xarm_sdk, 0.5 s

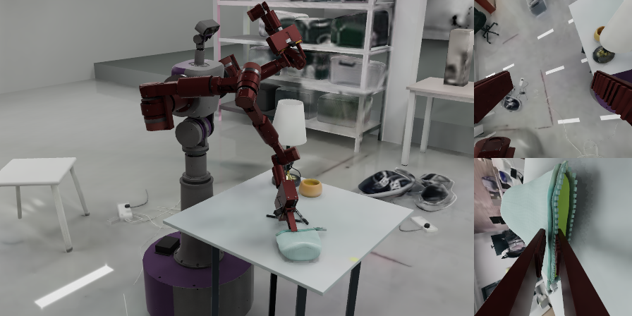R 572 -400 39, 44 -69 -58, -30 49 -82, 10. L 362 397 514, 55 -4 -83, -53 -78 -32, 92. Base. Camera 910 -1851 848, -33 88 -34, 93 36 0
right.set_servo_cartesian([571.5, -400.1, 38.6, -125.3, 0.4, -148.0])
right.set_gripper_position(90)
left.set_servo_cartesian([361.7, 396.5, 514.2, -159.1, -26.7, -44.0])
left.set_gripper_position(850)
base.move(0.0, 0.0, 0.0)

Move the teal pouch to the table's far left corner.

right.set_servo_cartesian([577.1, -387.9, 86.9, -110.6, 0.9, -143.5])
right.set_gripper_position(0)
left.set_servo_cartesian([362.1, 396.8, 515.2, -159.1, -26.9, -44.0])
base.move(0.0, 0.0, -0.1)
